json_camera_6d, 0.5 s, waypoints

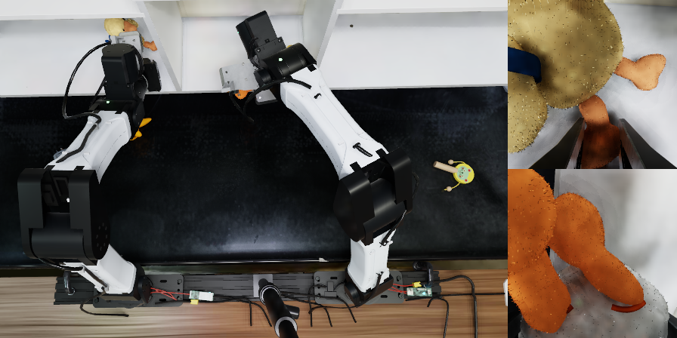R 24 -210 816, -6 -23 97, -18 -96 -24, 69. L -265 -249 857, -9 -63 77, 99 -10 4, 21. Camera 880, 1 -25 -97
{"right": {"position": [0.024, -0.210, 0.816], "rotation": [-0.983, 0.185, -0.020, -0.175, -0.955, -0.238], "gripper": 0.069}, "left": {"position": [-0.265, -0.249, 0.857], "rotation": [-0.051, -0.771, -0.635, 0.994, -0.098, 0.040], "gripper": 0.021}}

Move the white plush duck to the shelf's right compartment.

{"right": {"position": [0.024, -0.211, 0.805], "rotation": [-0.984, 0.178, -0.014, -0.169, -0.952, -0.256], "gripper": 0.044}, "left": {"position": [-0.264, -0.250, 0.857], "rotation": [-0.051, -0.771, -0.635, 0.995, -0.094, 0.035], "gripper": 0.000}}
